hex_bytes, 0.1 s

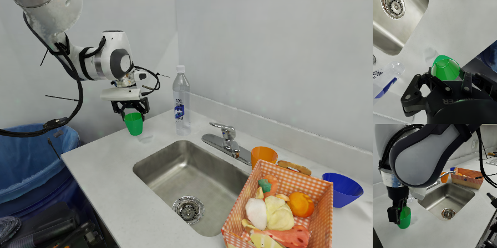R -231 381 729, 1 99 11, -100 0 7, 78. Camera 614, -1 49 87, 100 3 0

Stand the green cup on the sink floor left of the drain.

83F79D7E181C7F98E88F8
